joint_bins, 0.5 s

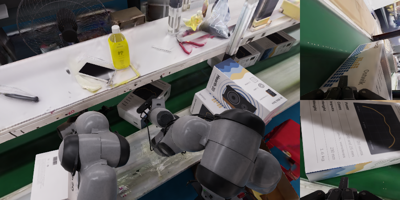R joints 114 25 -86 -161 15 190 3, 489 -186 144, 60 -15 -79, 16 -94 31, 0. L joints -41 50 35 -103 -120 108 61, 689 0 82, 34 -87 -37, -13 -43 89, 1. Camera -44 119 1067, 54 -30 -79, -49 -87 0

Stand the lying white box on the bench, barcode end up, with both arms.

138 128 124 125 131 126 129 0 127 130 129 129 132 130 130 1
